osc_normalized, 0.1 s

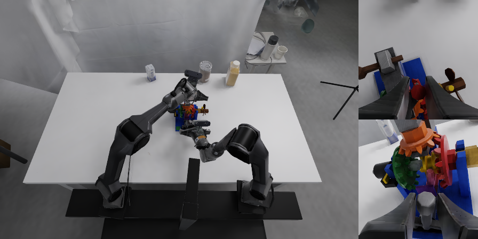R 333 -40 71, 90 29 -34, 17 -93 -33, 23. L 424 -51 180, 54 -21 -82, -37 -93 0, 15. Camera -173 38 927, 52 -2 -85, -1 -100 2

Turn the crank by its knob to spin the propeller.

[0.000, 0.000, 0.000, 0.000, 0.000, 0.000, 0.57, -0.018, -0.006, 0.001, 0.000, 0.000, 0.000, 0.76]
